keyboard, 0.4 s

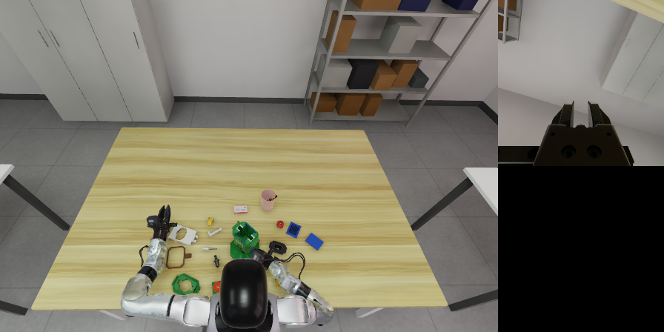R 54 1047 392, -53 57 63, -40 48 -78, 22. L -313 852 498, -1 -10 100, -94 33 2, 16. Camera 1116, 2 76 65, 100 -3 0

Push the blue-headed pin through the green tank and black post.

R> d6 s6 x1 L> x1
